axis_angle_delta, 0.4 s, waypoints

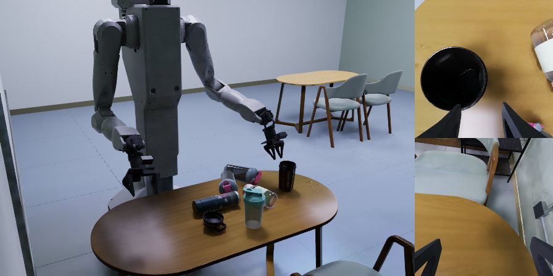R 595 -278 243, 78 -7 -62, 2 -99 14, 89. L 426 480 175, 56 1 -83, 0 -100 0, 41. Base. Head 0 65. Camera 1845 -676 932, -83 44 -34, 47 88 0

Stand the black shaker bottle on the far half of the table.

right position: 0.0 0.0 0.0
left position: 2.8 -0.3 -2.7; rotation: 0.01 -0.90 -0.43 1.0; gripper: 4.2
base: 0.0 0.0 0.0
